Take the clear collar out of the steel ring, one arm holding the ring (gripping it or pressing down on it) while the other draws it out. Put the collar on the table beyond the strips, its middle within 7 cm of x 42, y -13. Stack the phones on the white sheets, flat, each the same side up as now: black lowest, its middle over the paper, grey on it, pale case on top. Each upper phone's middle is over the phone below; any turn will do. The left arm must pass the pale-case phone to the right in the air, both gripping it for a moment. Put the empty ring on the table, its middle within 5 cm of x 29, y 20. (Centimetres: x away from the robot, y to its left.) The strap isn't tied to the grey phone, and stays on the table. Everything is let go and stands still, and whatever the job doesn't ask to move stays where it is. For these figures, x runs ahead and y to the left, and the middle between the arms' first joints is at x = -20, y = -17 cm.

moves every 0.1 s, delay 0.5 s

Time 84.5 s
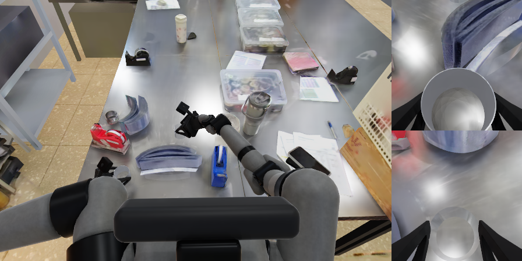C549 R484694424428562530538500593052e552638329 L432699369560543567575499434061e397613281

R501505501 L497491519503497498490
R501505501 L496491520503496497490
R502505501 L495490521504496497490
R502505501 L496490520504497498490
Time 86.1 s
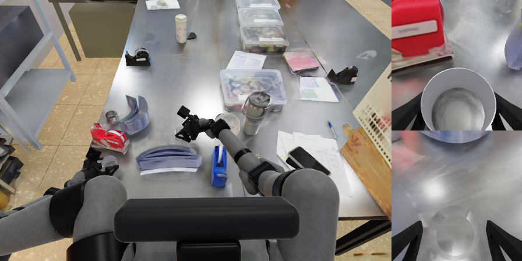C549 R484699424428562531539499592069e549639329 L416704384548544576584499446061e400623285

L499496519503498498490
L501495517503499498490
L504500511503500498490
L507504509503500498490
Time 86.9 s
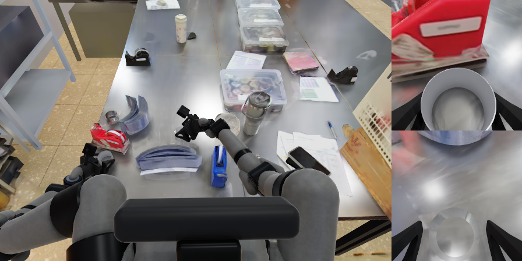C549 R484699424428562531539499592069e550640329 L409707392544542580588500452061e403630288

R504491497 L505494506
R504489497 L505494506
R505487498 L505494505
R505488497 L503495504
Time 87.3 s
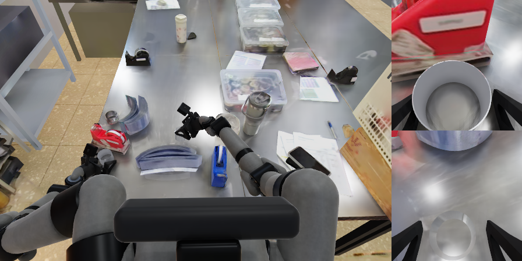C549 R485694424428561532540499592069e552640328 L409709392544542580588500452077e404632289

R504489497 L502497502
R504488497 L501498502
R504488496 L501498502
R505487496 L501498501
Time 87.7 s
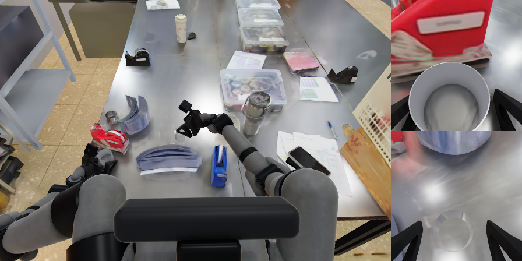C549 R486689424428562532540499591069e556640328 L410709393544541580588500452077e405632289

R505487496
R502493497 L497495497
R500498498 L495491493
R498501498 L491488491
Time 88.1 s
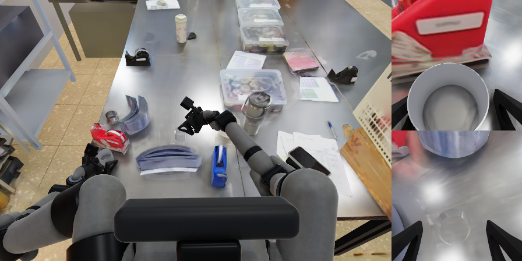C549 R488685423428561532541499591069e559639327 L410709393544541580588500452077e405632289

R499502498 L490491489
R499502498 L493490490
R499501498 L494489492
R499500498 L494489494
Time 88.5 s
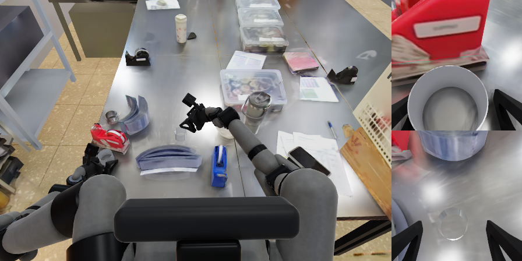C549 R489681423428561533541499591069e561639327 L410706392545540580587500451077e403630288

L494490494
L495491494
L496492494
L496493495
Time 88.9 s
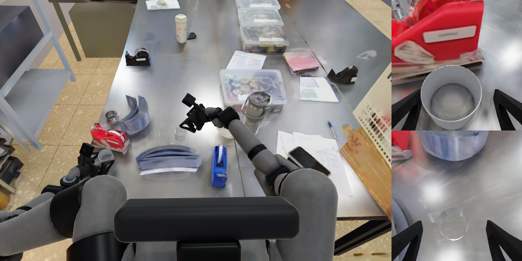C549 R489681422428562532540499592069e561639327 L408702389545540580587500451077e401625286

L497496497
L496496497
L497495497
L497494497
